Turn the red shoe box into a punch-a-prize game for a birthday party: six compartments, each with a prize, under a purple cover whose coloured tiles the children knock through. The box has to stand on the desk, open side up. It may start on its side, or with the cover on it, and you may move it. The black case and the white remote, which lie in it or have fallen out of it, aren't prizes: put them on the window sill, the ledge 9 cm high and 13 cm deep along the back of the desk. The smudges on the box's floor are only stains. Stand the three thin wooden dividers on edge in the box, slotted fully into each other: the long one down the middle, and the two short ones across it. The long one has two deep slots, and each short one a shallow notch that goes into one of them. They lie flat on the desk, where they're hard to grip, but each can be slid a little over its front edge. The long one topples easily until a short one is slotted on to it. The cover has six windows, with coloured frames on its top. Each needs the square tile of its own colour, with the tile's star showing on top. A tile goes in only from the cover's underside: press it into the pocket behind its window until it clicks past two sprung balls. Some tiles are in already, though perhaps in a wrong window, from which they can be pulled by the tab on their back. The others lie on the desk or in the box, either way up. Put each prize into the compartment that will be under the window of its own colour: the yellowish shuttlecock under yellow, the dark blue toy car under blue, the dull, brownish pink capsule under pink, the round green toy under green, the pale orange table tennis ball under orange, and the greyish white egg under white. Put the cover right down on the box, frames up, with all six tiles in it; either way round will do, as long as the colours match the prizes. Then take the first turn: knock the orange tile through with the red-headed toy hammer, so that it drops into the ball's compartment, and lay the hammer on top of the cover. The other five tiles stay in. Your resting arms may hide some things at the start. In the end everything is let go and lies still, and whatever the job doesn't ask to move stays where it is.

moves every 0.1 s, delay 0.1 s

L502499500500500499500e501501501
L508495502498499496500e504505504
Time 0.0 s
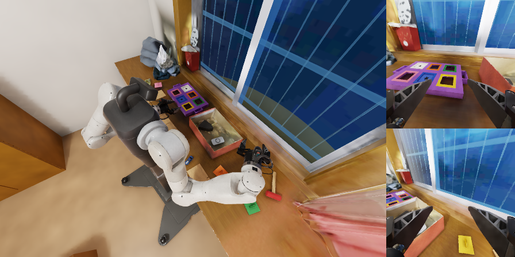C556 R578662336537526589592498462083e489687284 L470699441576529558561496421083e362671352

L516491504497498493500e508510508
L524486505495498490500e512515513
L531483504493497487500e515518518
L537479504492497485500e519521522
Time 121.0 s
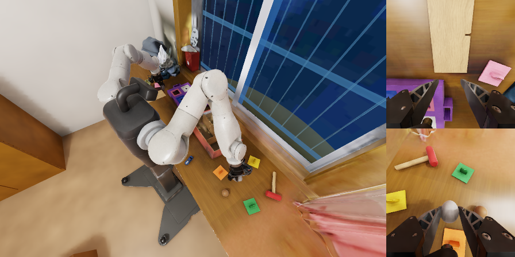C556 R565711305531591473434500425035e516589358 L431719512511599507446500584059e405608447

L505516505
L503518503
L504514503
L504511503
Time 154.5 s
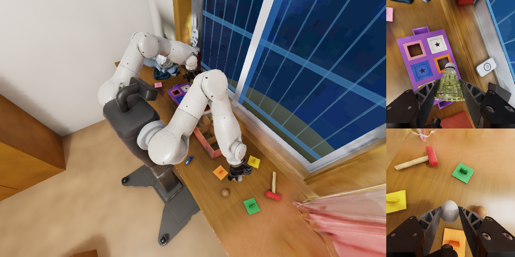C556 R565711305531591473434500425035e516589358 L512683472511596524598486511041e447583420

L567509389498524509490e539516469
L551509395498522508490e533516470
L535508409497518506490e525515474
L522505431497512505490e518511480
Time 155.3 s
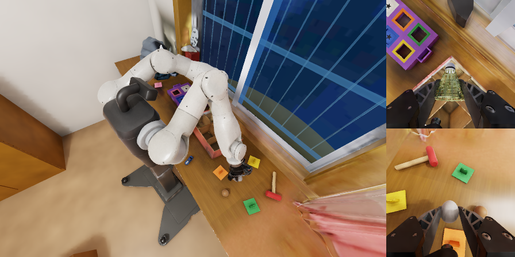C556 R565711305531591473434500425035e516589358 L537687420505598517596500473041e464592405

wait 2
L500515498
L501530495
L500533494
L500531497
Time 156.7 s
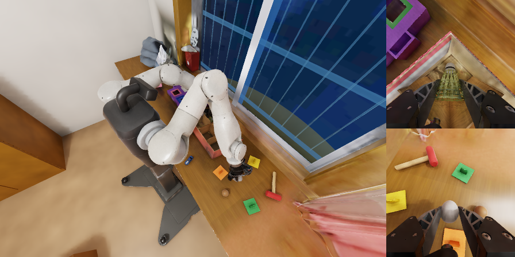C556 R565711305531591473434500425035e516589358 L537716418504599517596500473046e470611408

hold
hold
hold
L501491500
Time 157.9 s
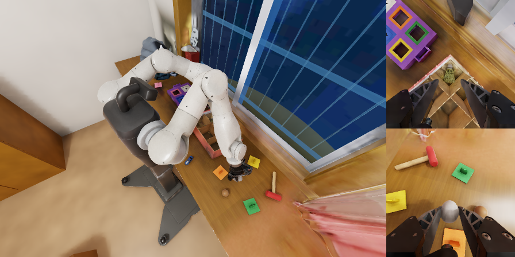C556 R565711305531591473434500425035e516589358 L537689418505598517596499474051e463595411

hold
hold
L498501509501498500500e499501502
L492501536502494499500e494499510
L482501574505488498500e485497521
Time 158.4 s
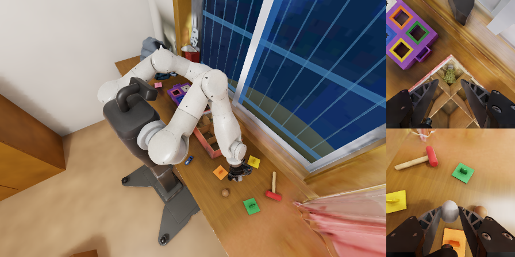C556 R565711305531591473434500425035e516589358 L536690423505598518597499476051e461595414

L465500607507483497500e475496531
L444500629508479496500e466495537
L417502641509476497500e457495540
L443502584505485499500e473498524
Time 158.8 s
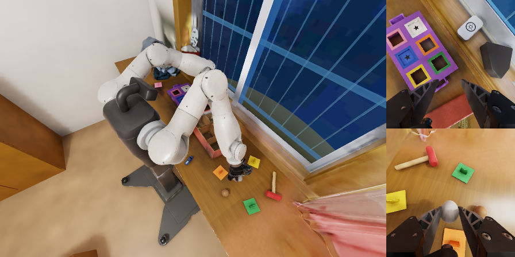C556 R565711305531591473434500425035e516589358 L519691466504596528600496500051e452594424

L426505580505484500500e468500523
L387511601506479500500e453501530
L404508579505482501500e462501523
L402511557503484501500e463502517
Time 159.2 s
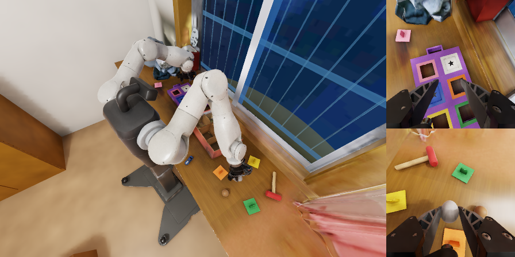C556 R565711305531591473434500425035e516589358 L482694504495593536596495527051e435594436

L364517561503480501500e449504520
L385516545502482503500e459505516
L399516522501486502500e464505509
L373523516501483502500e454508509
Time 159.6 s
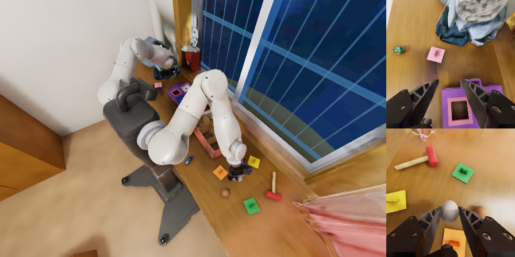C556 R565711305531591473434500425035e516589358 L437700524487592537588493548051e417597443

L393521508499485504500e463508507
L421517496499490502500e472507503
L412518492500489501500e468507502
L399524482497487503500e465510501
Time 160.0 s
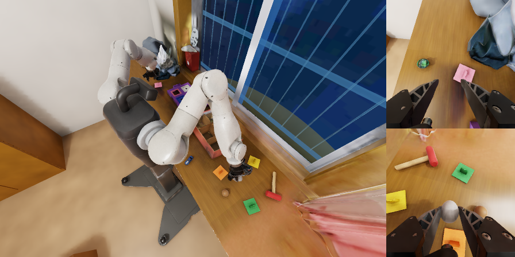C556 R565711305531591473434500425035e516589358 L389710524474591532575498566051e405599445

L449512488498493501500e482506500
L481502498e493501500
L498499501
L501499501
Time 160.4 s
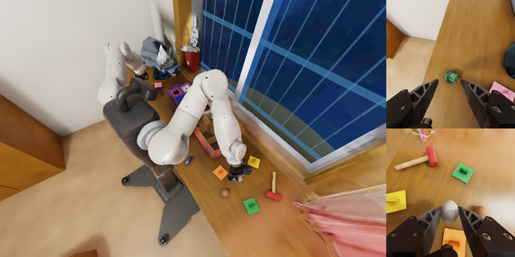C556 R565711305531591473434500425035e516589358 L376713521471592528571501570051e397602445

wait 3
L498513506501500500510
L494527512501500500510
L492523508500500501506
L496523506
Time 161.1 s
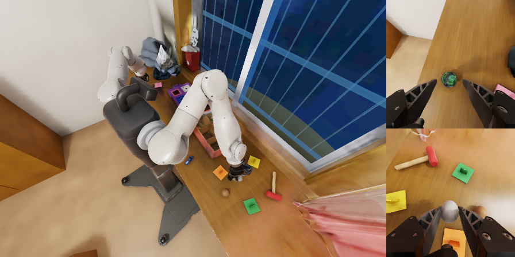C556 R565711305531591473434500425035e516589358 L375719523471591529571500570060e398609447

L500530504
L499524500
L499507501500500500460
L501499502500500499460
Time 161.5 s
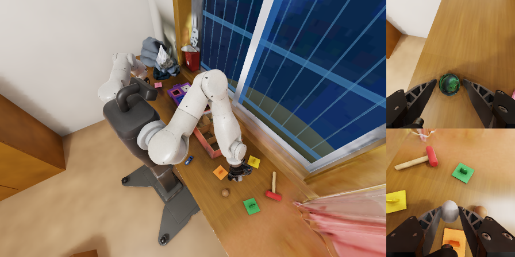C556 R565711305531591473434500425035e516589358 L374728524471591529571500570054e400617448

L501500501500500500460
L500500501500500500460
L500500501500500500460
L500500501500500500460
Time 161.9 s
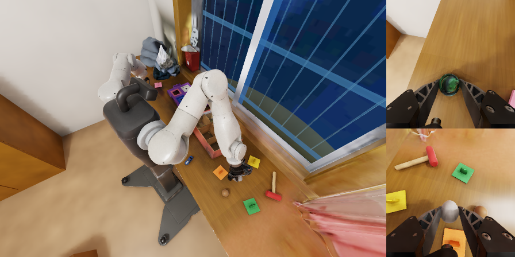C556 R565711305531591473434500425035e516589358 L375728525471591529571500570041e400618448

L500497500
L500494500
L500487500
L499483499
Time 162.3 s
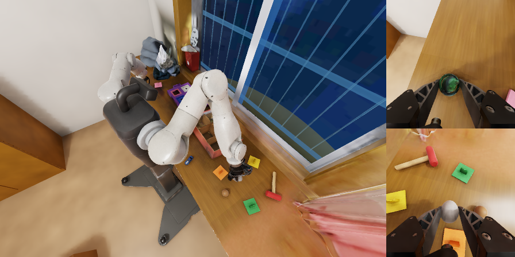C556 R565711305531591473434500425035e516589358 L375726525472591529571500570041e399615448

L499464500
L499448499
L501465501
L502490499
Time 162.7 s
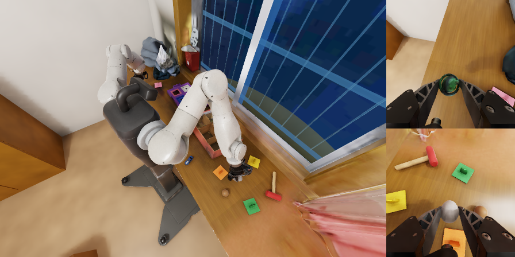C556 R565711305531591473434500425035e516589358 L375710525472591529571499570041e397605446

L499502497
hold
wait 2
L511499501500501499490e503498500
L544496502500504496490e512493500
